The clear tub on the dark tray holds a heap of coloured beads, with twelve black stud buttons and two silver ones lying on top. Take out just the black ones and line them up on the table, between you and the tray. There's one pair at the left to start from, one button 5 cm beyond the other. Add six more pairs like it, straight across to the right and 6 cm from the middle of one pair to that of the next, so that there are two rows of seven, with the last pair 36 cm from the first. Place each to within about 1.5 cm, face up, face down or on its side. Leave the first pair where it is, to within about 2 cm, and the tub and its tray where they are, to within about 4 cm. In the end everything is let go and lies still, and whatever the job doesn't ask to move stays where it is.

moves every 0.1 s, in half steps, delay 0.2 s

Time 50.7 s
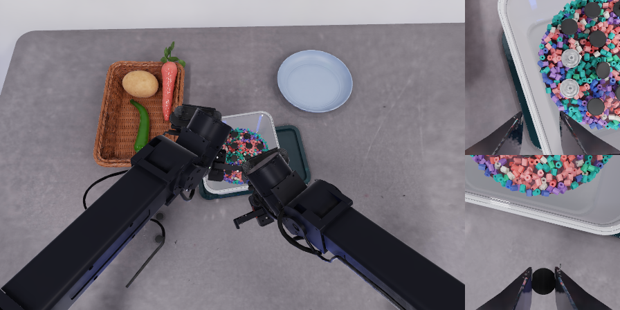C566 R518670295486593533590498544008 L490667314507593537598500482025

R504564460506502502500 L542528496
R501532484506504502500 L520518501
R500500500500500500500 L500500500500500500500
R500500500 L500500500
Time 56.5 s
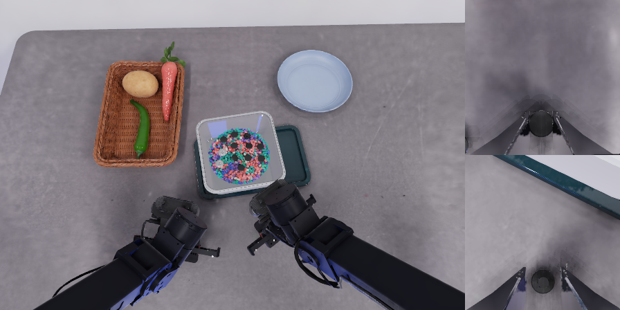C566 R519687293473588538578497562023 L477694279508595532597500477016

R502506498 L498478498
R502504498498500498477 L505450520500506500500
R502504498498500498477 L512430539502512500500
R502500498498500498486 L519418563504518500500
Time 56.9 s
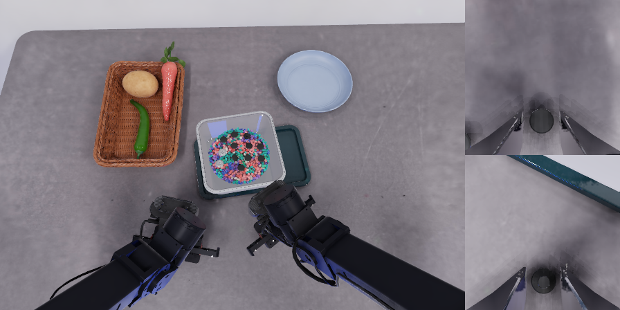C566 R519689293474589537578497562019 L477691280508594532597499477024

R504496496498500498486 L524418573504524502500
R502482498498500500486 L536432588504526502500
R502470498 L543444596504528500500
R501470488 L551470601504526500500
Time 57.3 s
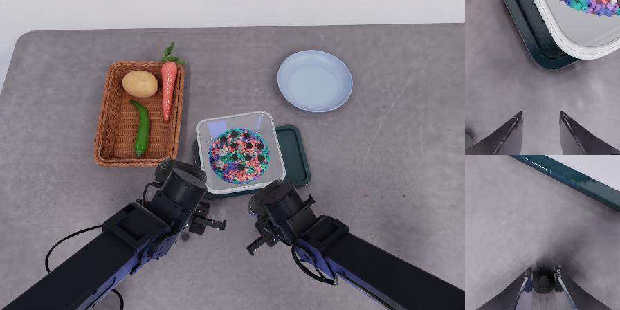C566 R519689293474590536578497562015 L483674294514592535594499466024

R501480472 L557486603504524498500
R502494462 L561512595502520498500
R502502458 L562524587502516498500
R502506462 L553532569502512500500
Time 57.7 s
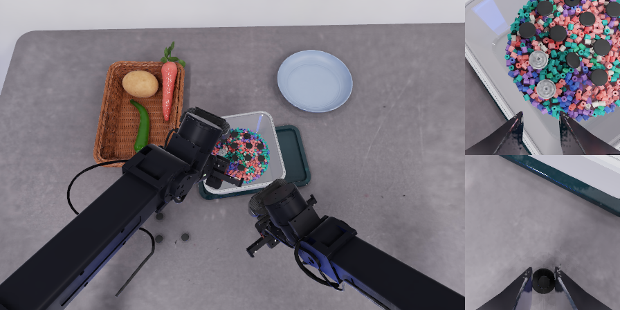C566 R518683289473589537578498563015 L496668317522590537587500451024

R500504468 L545534556500508500500
R503504482 L527524529
R504502494 L510516506
R504502498 L502508498
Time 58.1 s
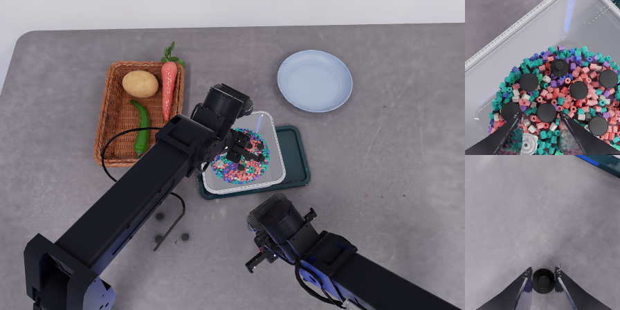C566 R517684283473589536578498563015 L504673329524590537584500446024

L502506500
R504500498 L502506500
L502506500
L502506502
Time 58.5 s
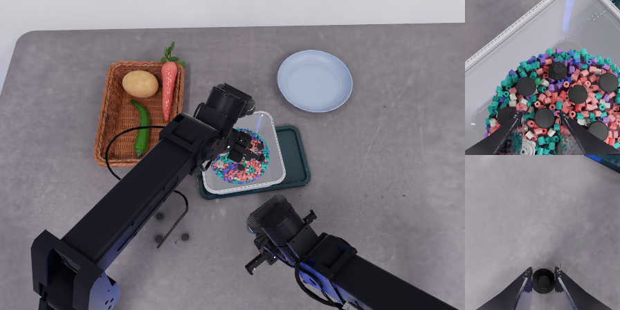C566 R518684283473589536578498563015 L504673328524590537584500446024

L502504502
hold
hold
hold
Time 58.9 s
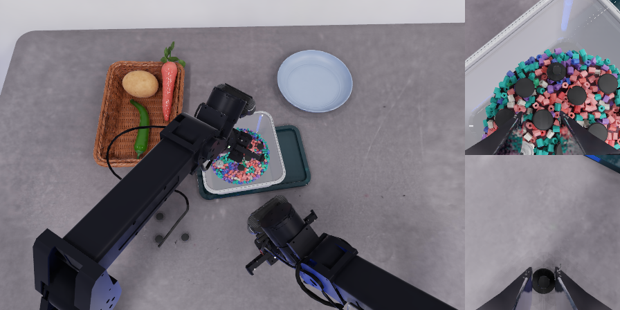C566 R518684283474589536578498563015 L504673329524590537584500446024

R500516500 L500514500
R498530498 L502526502496500502500
R496530500 L504536502494500504500
R496522502 L502538500494500504500
R496510504502500500514 L500526500496500504500
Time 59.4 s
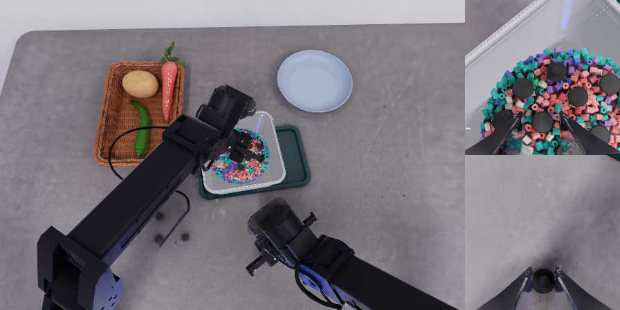C566 R518688283474590535578498562015 L505677329523591535584499446024

R498504502502500500509 L502516502
R498486502502500500506 L502508502498500502476
R498474502 L500504502500500500476
R496458510500496500500 L500498500500500500486
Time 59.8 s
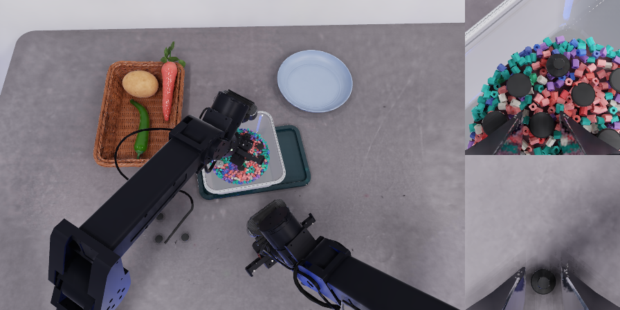C566 R518689283474590536578497562024 L505681329522592533584499446020

R493448518500492500500 L500496500500500500486
R493444526500488502500 L498482498500500500486
R490442530500486502500 L500468498
R486442539500484500500 L479456479500504500490
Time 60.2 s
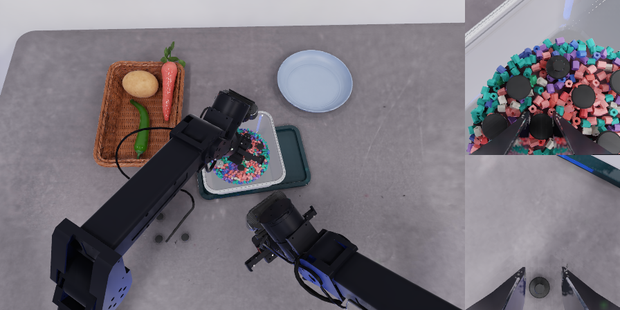C566 R517681286473589537577497563024 L505681329522592532584499445015

R484442545500482500500 L460448460500506500490
R481454551500484502500 L439452441500508500490
R479460553500484502500 L428460428502510500490
R473472561500486502500 L426478418502510500490
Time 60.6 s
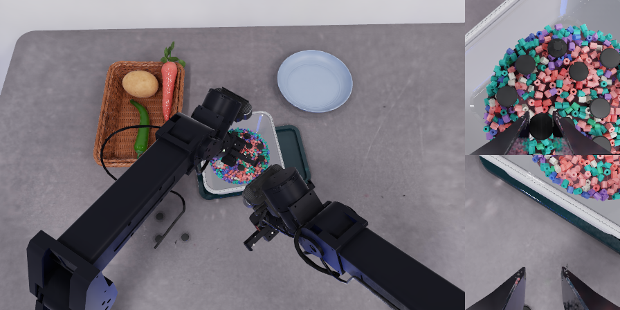C566 R514669295470588536572497569024 L500673323522592531582499443015

R469480565500490502500 L428488418504510498490
R465494564 L438516421502508498490
R463502566500498502500 L446534425502506498490
R463512562500502502500 L463556434502502498490
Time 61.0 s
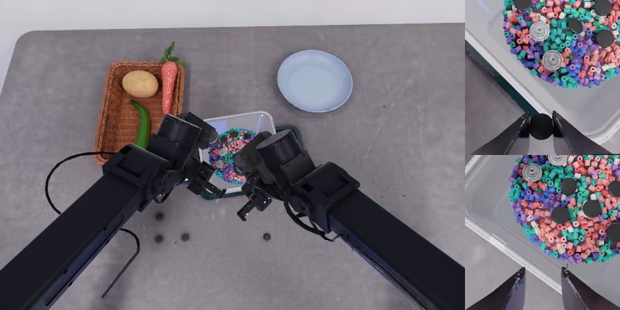C566 R508664309467587535568497573024 L483671305524593529579499438015

R463518558500506502500 L475568445504498498490
R470518549500508502500 L486568461506496498490
R476518541500508502500 L493562474506494498490
R485510523 L498530492506494496490
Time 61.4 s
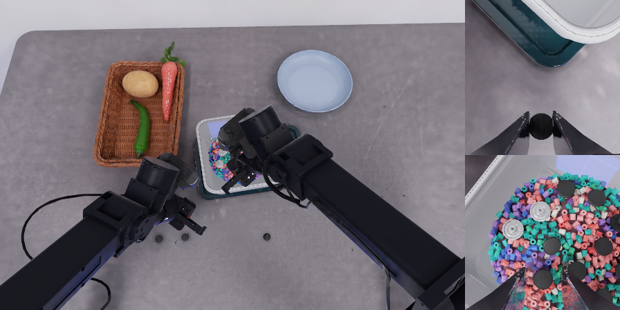C566 R502666321467587537571497571024 L477685292524593528578499437015

R492504510 L500506502504496498490
R496500504 L500496506
R496502502 L498496502
R498504502 L498496502
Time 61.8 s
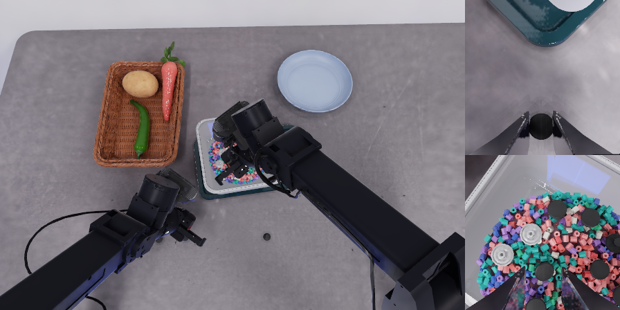C566 R501667324468587538572497569024 L477689290524592530579499439015

R498504500 L498496502
hold
hold
hold
hold
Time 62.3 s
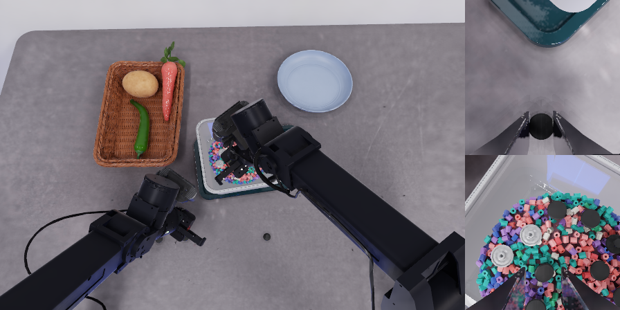C566 R501668324468587538572497569024 L477688291524592530579499439015

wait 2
R498514502498500498500 L500520498
R498528506496498496500 L500538498
R500536504494498494500 L500540496
R502536502494498494500 L500528498
R502526502496498496500 L502512502502500498514
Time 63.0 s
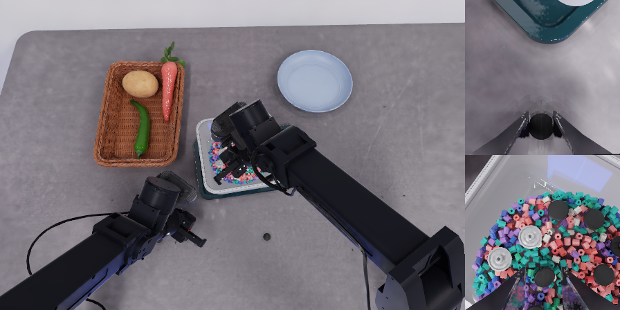C566 R500671324469588536572498569024 L477692290524592531579499439015

R500518500 L500506500500500500509
R500508500 L500490500500500500506
R500504502500498498500 L498478498
R500504500500498498476 L498460506500502500500
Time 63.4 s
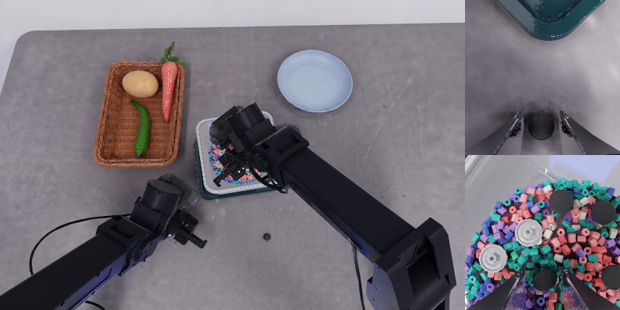C566 R500676324470589533572498569024 L477694291524592531580500439024

R502504498498498498476 L497450514500504500500
R502500500500498500486 L497444520498508500500
R500496498500498500486 L499442524498512500500
R500482500500500500486 L502442530498512500500
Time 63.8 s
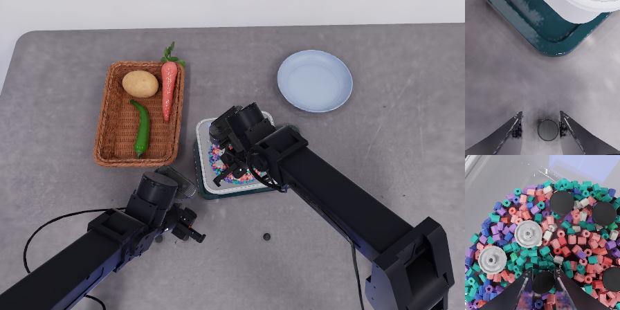C566 R500676325470590533572498570014 L477686293525591533579500439024

R502468500 L506444534498512500500
R513456479500498500490 L512452541496508500500
R526450455 L514462545496506500500
R537454434 L522474549498500498500
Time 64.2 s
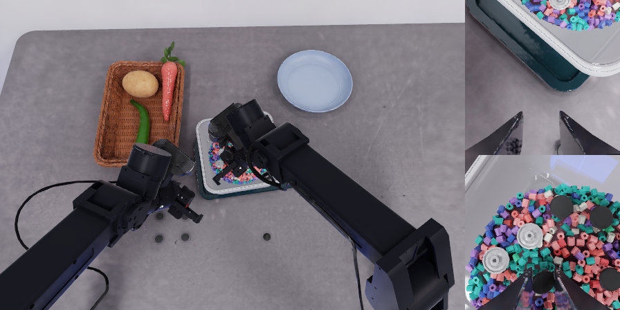C566 R500673324470590533571498570014 L478673301527591533576501435024

R542464422 L527484553498494498500
R540480416 L537496558498488498500
R538490418 L541504560498482500500
R536514430 L543512558498476500500
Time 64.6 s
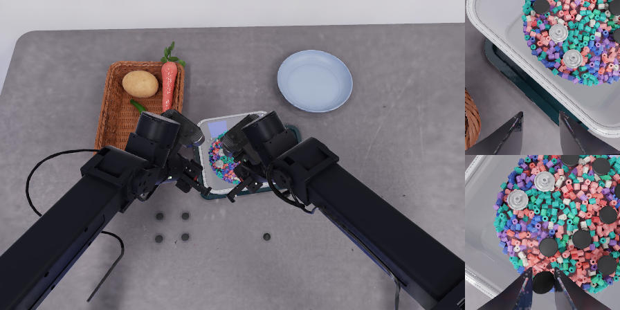C566 R507665311470590532570498571014 L483668313528590534577500436024

R533532442502504500490 L543518558498474500500
R526556461 L539522552498472500500
R519568477 L536526548498472500500
R512566495506502502490 L528524537498476500500
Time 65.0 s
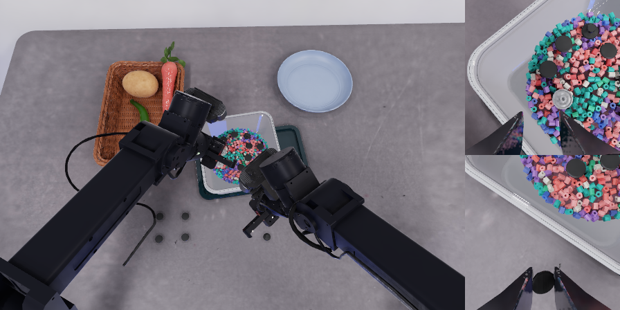C566 R515671296471590531570498571014 L493670326523590538586500449024

R510558504506502502490 L523522529498480500500
R504532508 L511514517498488502500
R502510506 L502510504
R500496504 L496508500
